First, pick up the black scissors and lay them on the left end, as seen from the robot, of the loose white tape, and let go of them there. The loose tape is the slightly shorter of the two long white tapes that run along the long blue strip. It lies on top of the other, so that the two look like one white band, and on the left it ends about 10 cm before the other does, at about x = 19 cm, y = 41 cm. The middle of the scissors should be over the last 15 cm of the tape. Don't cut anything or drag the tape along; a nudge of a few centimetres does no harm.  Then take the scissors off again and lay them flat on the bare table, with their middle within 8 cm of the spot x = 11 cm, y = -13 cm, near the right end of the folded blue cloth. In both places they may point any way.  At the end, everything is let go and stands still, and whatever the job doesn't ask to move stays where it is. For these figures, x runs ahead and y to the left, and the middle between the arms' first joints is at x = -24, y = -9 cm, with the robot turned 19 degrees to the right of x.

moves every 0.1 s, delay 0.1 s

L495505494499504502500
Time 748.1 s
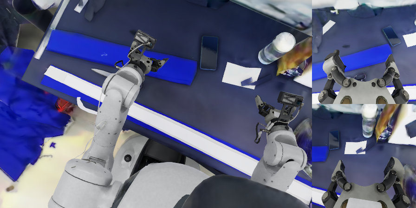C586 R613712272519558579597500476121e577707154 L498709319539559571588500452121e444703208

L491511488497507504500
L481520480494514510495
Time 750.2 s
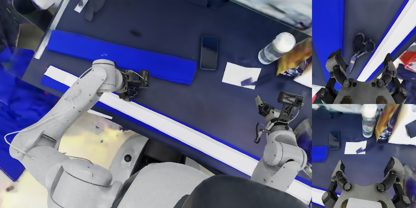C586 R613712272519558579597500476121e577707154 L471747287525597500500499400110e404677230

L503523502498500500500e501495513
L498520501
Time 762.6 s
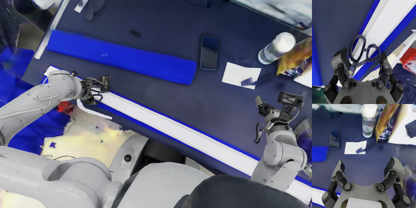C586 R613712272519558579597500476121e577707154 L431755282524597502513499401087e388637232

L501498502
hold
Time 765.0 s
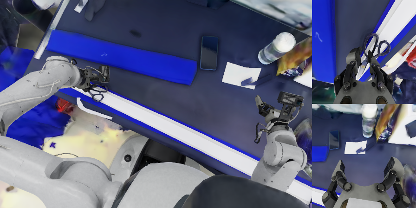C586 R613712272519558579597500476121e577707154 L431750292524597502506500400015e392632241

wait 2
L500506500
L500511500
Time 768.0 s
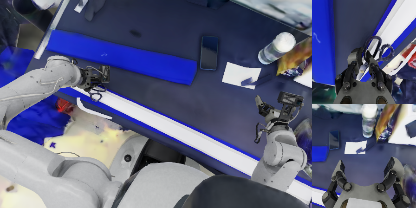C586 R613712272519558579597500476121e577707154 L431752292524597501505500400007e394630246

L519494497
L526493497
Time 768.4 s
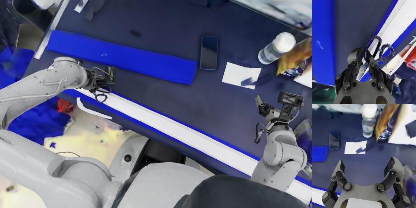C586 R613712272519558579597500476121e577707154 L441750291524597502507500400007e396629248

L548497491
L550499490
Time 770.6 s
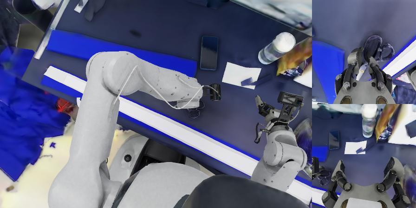C586 R613712272519558579597500476121e577707154 L544753273525597501505500400007e476633279

L502511499
L501508499e516495495
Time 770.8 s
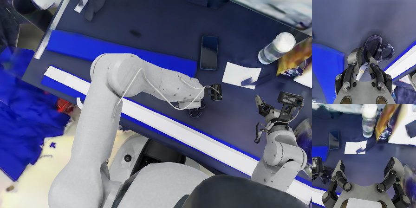C586 R613712272519558579597500476121e577707154 L544756273524597501506500400007e478633278

L500504500e515492495
L499501503
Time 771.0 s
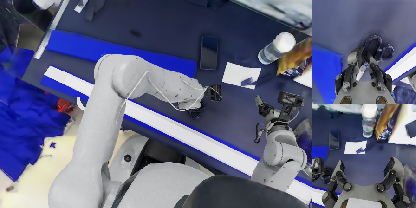C586 R613712272519558579597500476121e577707154 L544757273525597501505499400007e480633278

L500500503
L500500501
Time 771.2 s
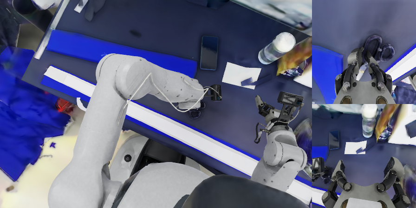C586 R613712272519558579597500476121e577707154 L544757273524597501505500400007e481632277

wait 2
L500500500500500500514
L500500500500500500508
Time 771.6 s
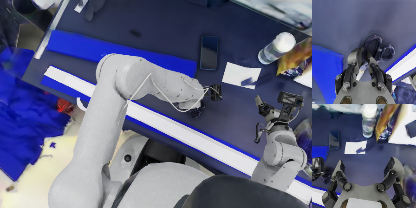C586 R613712272519558579597500476121e577707154 L544757273524597501505500400009e481632277

L500500500500500500505
hold
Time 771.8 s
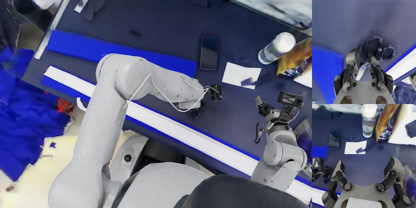C586 R613712272519558579597500476121e577707154 L544757273524597501505500400015e481632277

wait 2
L500495500
L500489500
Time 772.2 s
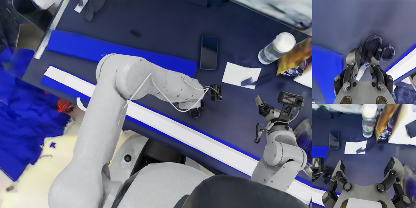C586 R613712272519558579597500476121e577707154 L544756273524597501505500400015e481631277

L500477500
L500468500e499469498
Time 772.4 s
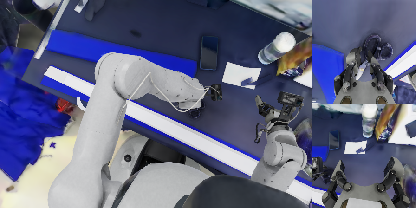C586 R613712272519558579597500476121e577707154 L544752273524597501505499400015e480628277

L497462498500500499540e495462497
L491460495501501500540
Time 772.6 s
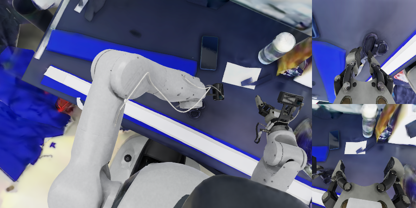C586 R613712272519558579597500476121e577707154 L544745272525597500505499400028e479621277

L485465491501500500540
L484471488500500500540
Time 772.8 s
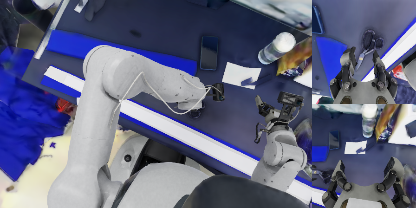C586 R613712272519558579597500476121e577707154 L541737271525597501506500400059e476614276

L486481489500500500540
L490487493500500500533
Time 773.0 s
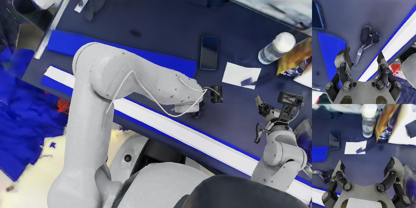C586 R613712272519558579597500476121e577707154 L537733268524597501506500400090e473610276

L495494496500500500518
L499498499500500500507
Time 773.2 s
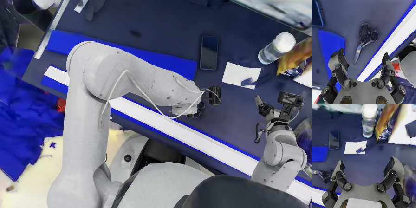C586 R613712272519558579597500476121e577707154 L536732268524597501506500400107e472609276

hold
hold
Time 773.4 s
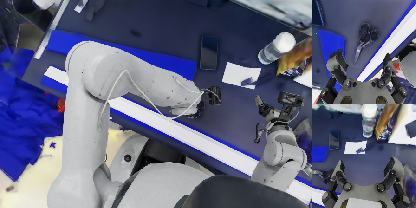C586 R613712272519558579597500476121e577707154 L536732267524597501506500400107e472609276

hold
hold
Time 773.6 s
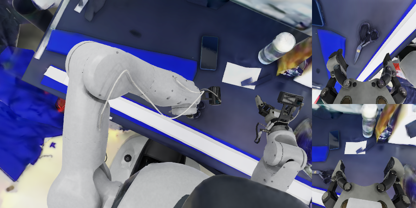C586 R613712272519558579597500476121e577707154 L536732267524597501505500400107e472609276

hold
hold
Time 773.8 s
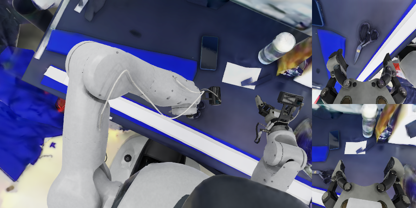C586 R613712272519558579597500476121e577707154 L536732267524597501505500400107e472609276

hold
hold
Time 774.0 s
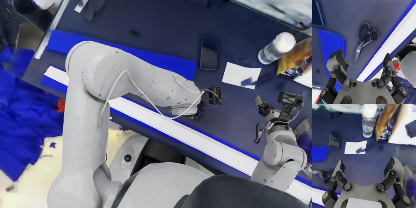C586 R613712272519558579597500476121e577707154 L536732267524597501505500400107e472609276

hold
hold
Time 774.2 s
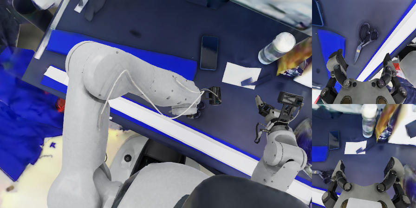C586 R613712272519558579597500476121e577707154 L536732267524597501505500400107e472609276

hold
hold
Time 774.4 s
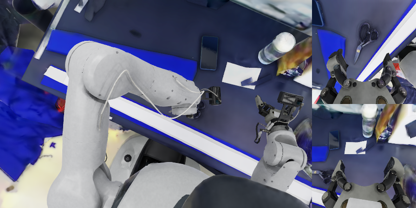C586 R613712272519558579597500476121e577707154 L536732267524597501505500400107e472609276

done
